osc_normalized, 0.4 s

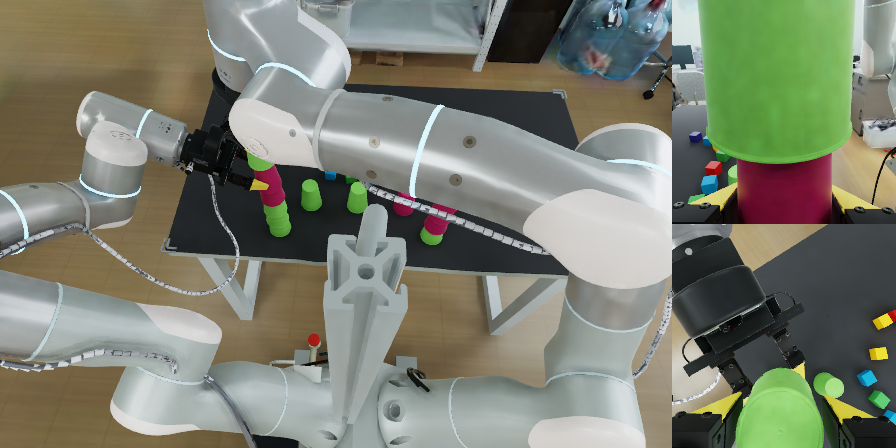R 452 246 358, 15 22 -96, 82 -57 0, 47. L 451 245 238, -9 -94 -34, -100 9 0, 54. Camera -90 49 962, 50 3 -86, 6 -100 0

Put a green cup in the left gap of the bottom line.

[-0.001, 0.000, 0.054, 0.000, 0.000, 0.000, 0.04, -0.005, 0.000, -0.001, -0.001, 0.000, 0.003, -0.11]
